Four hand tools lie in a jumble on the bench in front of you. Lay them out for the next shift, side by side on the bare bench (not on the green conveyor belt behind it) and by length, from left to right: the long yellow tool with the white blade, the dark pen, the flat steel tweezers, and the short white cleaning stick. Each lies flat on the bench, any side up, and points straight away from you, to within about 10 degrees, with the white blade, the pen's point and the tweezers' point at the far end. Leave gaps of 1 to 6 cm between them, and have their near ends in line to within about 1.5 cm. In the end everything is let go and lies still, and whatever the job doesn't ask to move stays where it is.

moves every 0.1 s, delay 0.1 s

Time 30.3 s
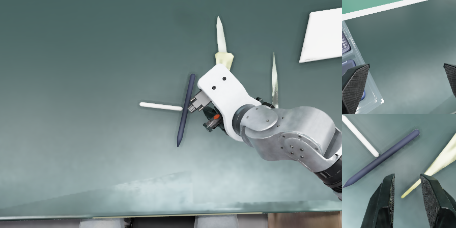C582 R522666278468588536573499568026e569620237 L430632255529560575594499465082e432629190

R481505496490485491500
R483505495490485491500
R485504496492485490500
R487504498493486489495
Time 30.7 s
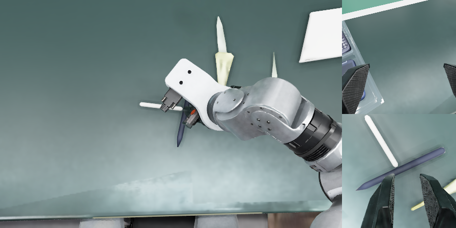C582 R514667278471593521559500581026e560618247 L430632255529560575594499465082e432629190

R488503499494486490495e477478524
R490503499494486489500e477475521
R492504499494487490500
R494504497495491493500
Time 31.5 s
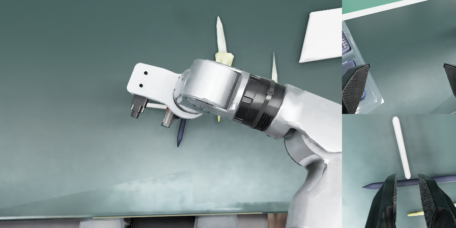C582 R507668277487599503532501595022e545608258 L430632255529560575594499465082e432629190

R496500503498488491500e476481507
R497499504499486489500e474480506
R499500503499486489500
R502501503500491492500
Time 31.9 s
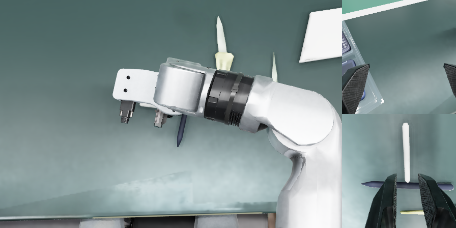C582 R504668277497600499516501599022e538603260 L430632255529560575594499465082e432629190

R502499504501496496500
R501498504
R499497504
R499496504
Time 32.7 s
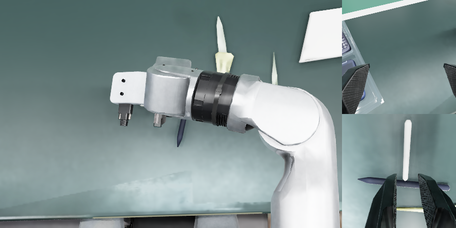C582 R505668278502600499510501599022e534601261 L430632255529560575594499465082e432629190

hold
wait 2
R500512500
R501523500
R501525501
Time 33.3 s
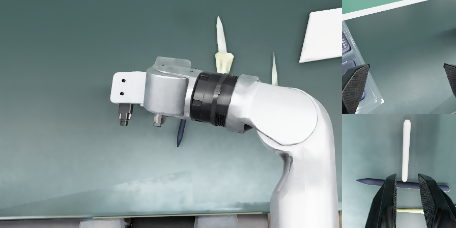C582 R505670278502600499510501600022e534602261 L430632255529560575594499465082e432629190

R502516502
R501509502
R501505500500501500478
R500503499500501500479
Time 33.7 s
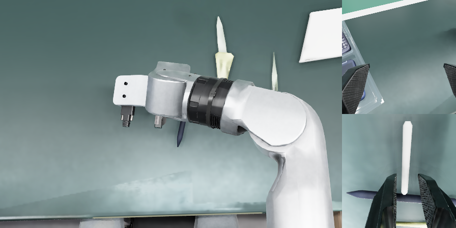C582 R505675278502600499510501599015e533606260 L430632255529560575594499465082e432629190

R501503500500500500492
R501503500500500500495
R501503500500500500495
R501503500500500500495
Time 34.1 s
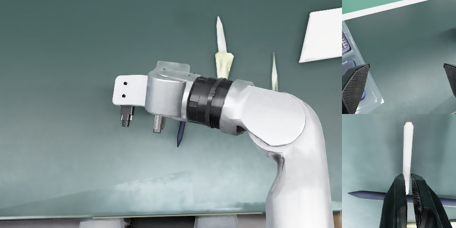C582 R505675278502600499510501599006e533606260 L430632255529560575594499465082e432629190

R501495500
R501489500
R501481499
R499476497
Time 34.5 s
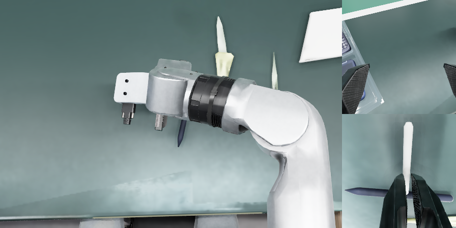C582 R506673279503600501511499599006e534605260 L430632255529560575594499465082e432629190

R498483496
R498492495
R498498496
R499499497
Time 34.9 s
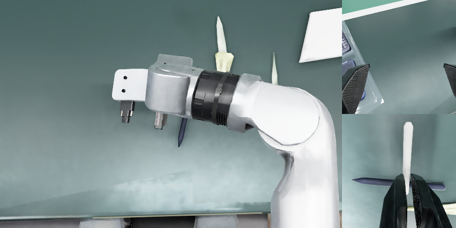C582 R506668279503600501510499599006e534601261 L430632255529560575594499465082e432629190

R499499498
R499499498
R499499498
R499499499
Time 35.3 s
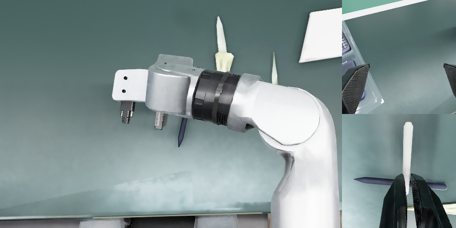C582 R505668279502600500511500599006e535601261 L430632255529560575594499465082e432629190

hold
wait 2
R515500502500493500495
R529500504500485500495
R528501504501485499495
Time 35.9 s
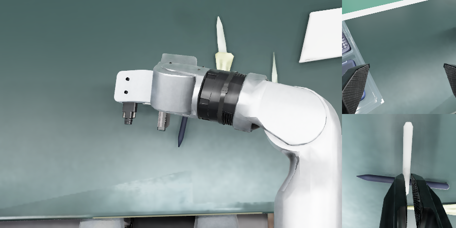C582 R508667279501600498507502600006e537600261 L430632255529560575594499465082e432629190

R527503501501482499495
R531503501500480500495
R526502503501485500495
R524503501500482499495
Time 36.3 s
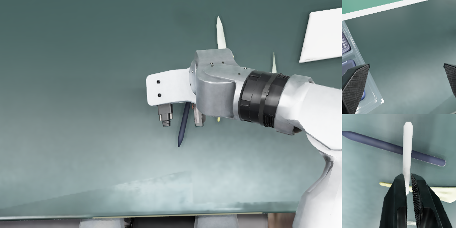C582 R519667280501600500489500599006e547596259 L430632255529560575594499465082e432629190

R528503502500479499495
R537502505501477499495
R536502503500475499495
R534502502499474499495e523502487
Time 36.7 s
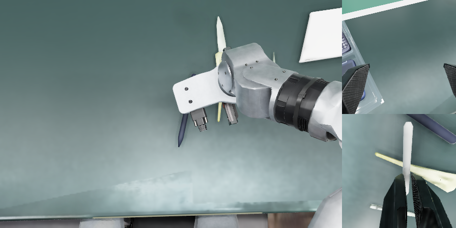C582 R529667282500600500467500594006e555593256 L430632255529560575594499465082e432629190

R534502503500475499495e521504487
R533502504500475499495
R530501504500475499495
R531503502499476499495
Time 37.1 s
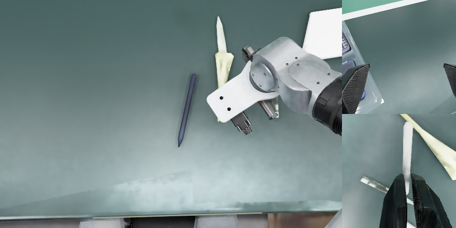C582 R540667283500600501441499581006e562594251 L430632255529560575594499465082e432629190

R531503500499476499495
R529503500499476499495
R529503500499476499495
R528503499499477498495
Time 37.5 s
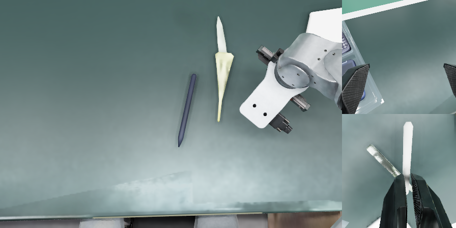C582 R549667285499600502421498561006e563594250 L430632255529560575594499465082e432629190

R526503499499477498495
R524504498498477498495
R525506497498478498495
R524507496498478498495
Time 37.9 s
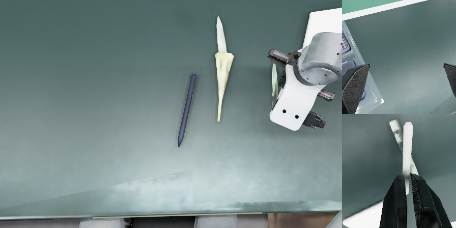C582 R555667286498600503407497536006e562596251 L430632255529560575594499465082e432629190

R523508496498478498495
R517506497498486497495
R516507496498486497495
R514509496498485497495
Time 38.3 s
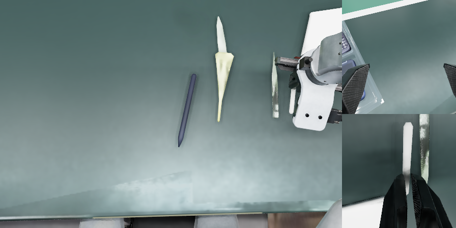C582 R559669286497600503401496512006e559598253 L430632255529560575594499465082e432629190

R513509495498487497495
R512508496499494496495
R510508496499498497495
R508509496
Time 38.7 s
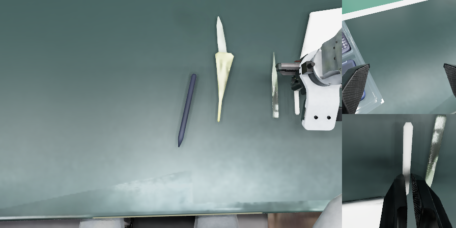C582 R560671286497600502400497500006e558599254 L430632255529560575594499465082e432629190

R508509496
R508509497
R508507497
R508505497499501497524
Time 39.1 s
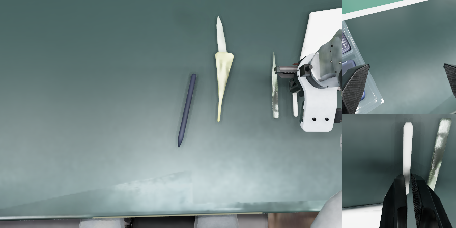C582 R560674285497600502400497499006e558601254 L430632255529560575594499465082e432629190

R508503497499501497524
R508503497499500498516
R507502497
R507502497
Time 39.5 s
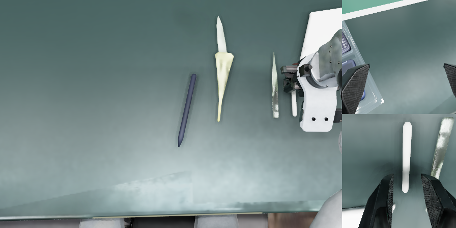C582 R561674285497600502400497499029e558601254 L430632255529560575594499465082e432629190

R506502497
R505501498
R502501499
hold
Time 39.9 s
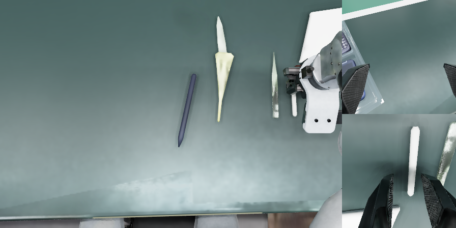C582 R562675285498600501400499499029e558601254 L430632255529560575594499465082e432629190

hold
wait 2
R498494500
R497489500
R496483500
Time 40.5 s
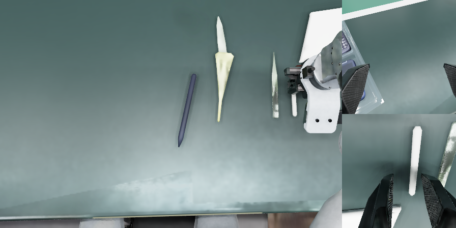C582 R563674285500600501400500499029e558601254 L430632255529560575594499465082e432629190

R494481500
R482484496498502501500
R469487493497502501500
R458493491496502503500
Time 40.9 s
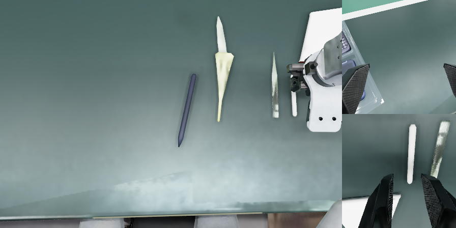C582 R561668284502600500400502500029e559596253 L430632255529560575594499465082e432629190

R456496491496502503500
R455499491496503503500
R452499492495504503500
R451499491495504503500
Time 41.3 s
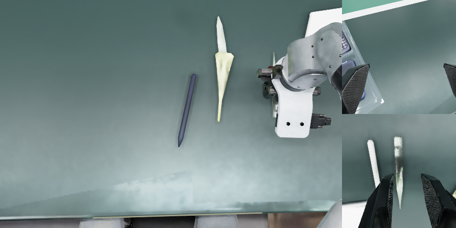C582 R548667281502600495400502503029e558595254 L430632255529560575594499465082e432629190

R465498493497503503500e495503503
R466498493496503503500e495504503
R460497493495504503500
R458497493495504504500
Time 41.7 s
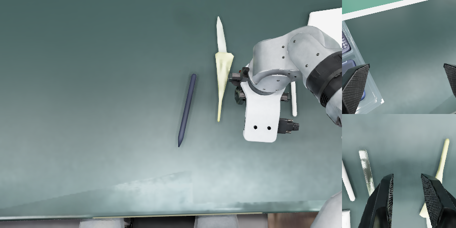C582 R536668278502599489400502506029e555596256 L430632255529560575594499465082e432629190

R459497491494505504495
R459497493494504504495
R466496494496503503500
R472495496496505503500
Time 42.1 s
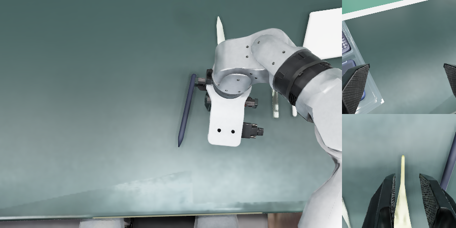C582 R524669275500598482400502510025e549598258 L430632255529560575594499465082e432629190

R475495496495505503500
R474496496495504504500
R478496497496504504500
R481497497496503503500
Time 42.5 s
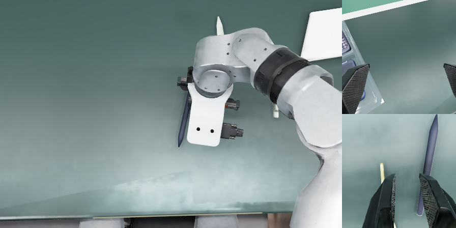C582 R517668273499597478401502514025e545599259 L430632255529560575594499465082e432629190

R484497497497502503500
R486496497496503504500
R487496497495503504500
R486496497494503504500
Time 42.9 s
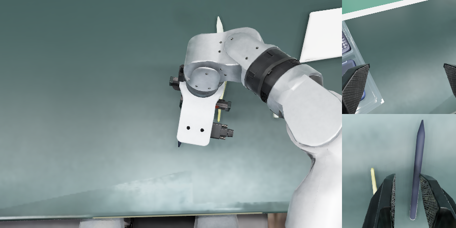C582 R514669273497597474401502517025e543600260 L430632255529560575594499465082e432629190

R486496497495503504500
R487496498495503504500
R489496498496502504500
R490496499498501504500
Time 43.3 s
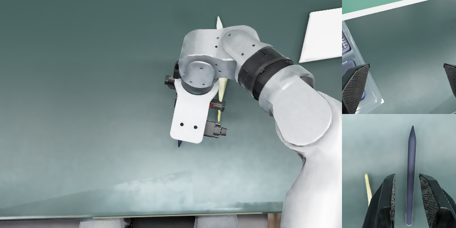C582 R512669272496595469402502520025e541602260 L430632255529560575594499465082e432629190

R492495499499501503500
R493496498
R493496498
R493496499
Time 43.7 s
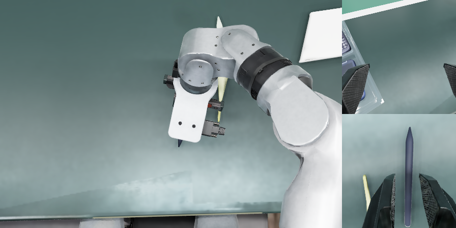C582 R511669272495595468402501521025e541603260 L430632255529560575594499465082e432629190

R495496500
R497497500
R498498500
hold
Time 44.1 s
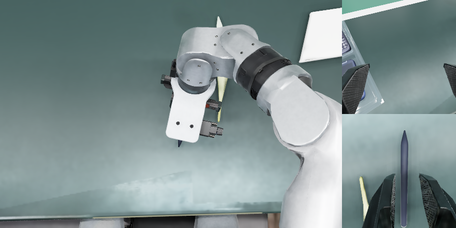C582 R510668272493594467402500521025e541603260 L430632255529560575594499465082e432629190

hold
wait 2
R500512499
R501522498
R502526498
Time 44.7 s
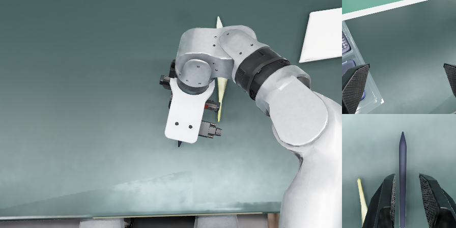C582 R509669271492594467402499521025e540604260 L430632255529560575594499465082e432629190

R504517499
R504509500
R503505500500499499476
R503504499500499499476
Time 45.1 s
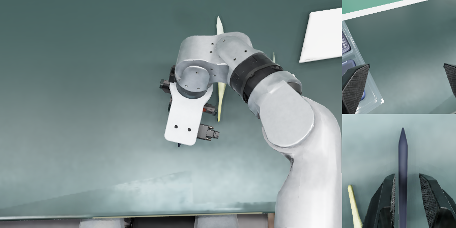C582 R509674271491594468402498522018e539608260 L430632255529560575594499465082e432629190

R503503498500499499490
R503503498500499499492
R503503498500499498492
R502503498500499499492
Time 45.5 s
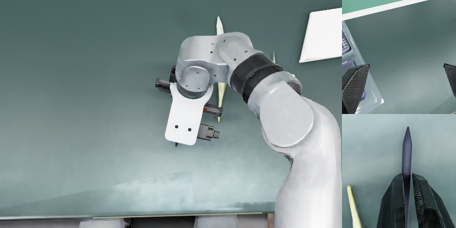C582 R509674271491594468402498522009e539608260 L430632255529560575594499465082e432629190

R502496499
R502489499
R501481499
R498475500
